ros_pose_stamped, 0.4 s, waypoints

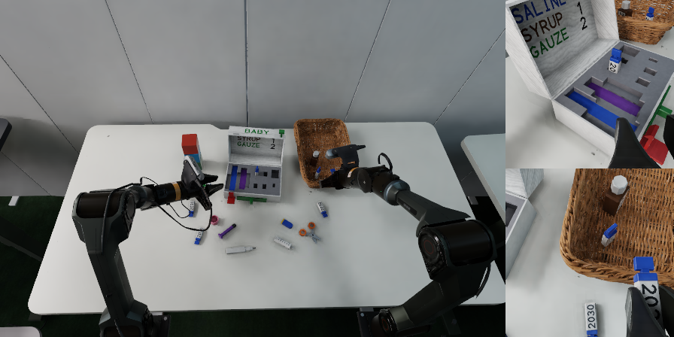R 411 -239 144, 54 11 -84, 23 -97 1, 15. L 416 137 114, 44 -79 -42, -87 -49 0, 29. Camera -89 43 963, 55 -2 -84, -2 -100 1
right_pose: {position: {x: 0.4114, y: -0.2391, z: 0.1438}, orientation: {x: -0.952, y: -0.110, z: -0.284, w: 0.027}}
right_gripper: {position: 0.0151}
left_pose: {position: {x: 0.4155, y: 0.1373, z: 0.1143}, orientation: {x: 0.726, y: -0.426, z: 0.464, w: 0.274}}
left_gripper: {position: 0.0290}

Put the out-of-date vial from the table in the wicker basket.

right_pose: {position: {x: 0.4613, y: -0.2603, z: 0.1342}, orientation: {x: -0.965, y: -0.085, z: -0.248, w: 0.018}}
right_gripper: {position: 0.0000}
left_pose: {position: {x: 0.4155, y: 0.1374, z: 0.1142}, orientation: {x: 0.726, y: -0.427, z: 0.465, w: 0.274}}
left_gripper: {position: 0.0300}
